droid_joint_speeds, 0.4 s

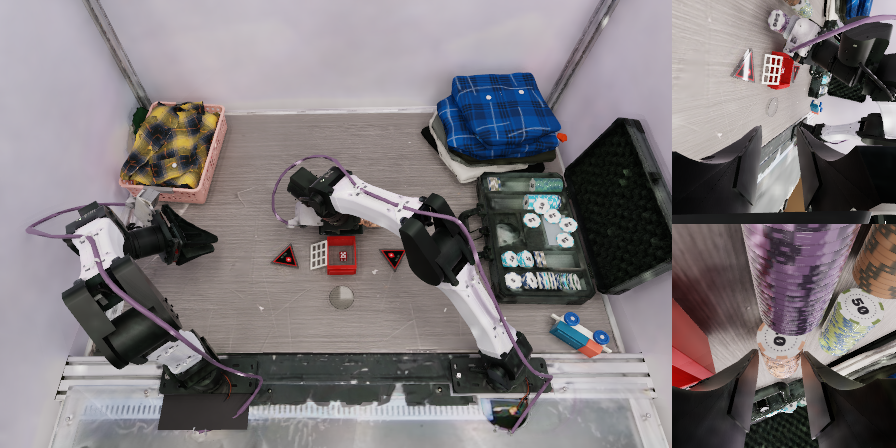R joints 49 138 116 -63 24 -41, 368 -23 34, 35 -22 -91, 94 3 35, 37. L joints 37 83 55 -63 63 8, 244 304 159, 53 -71 -46, 19 -44 88, 33. Camera -179 21 955, 50 2 -87, 0 -100 -2

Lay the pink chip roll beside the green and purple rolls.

[0.00, 0.01, 0.01, -0.01, 0.01, 0.00, 0.71, 0.00, 0.00, 0.00, 0.00, 0.00, 0.00, 0.62]
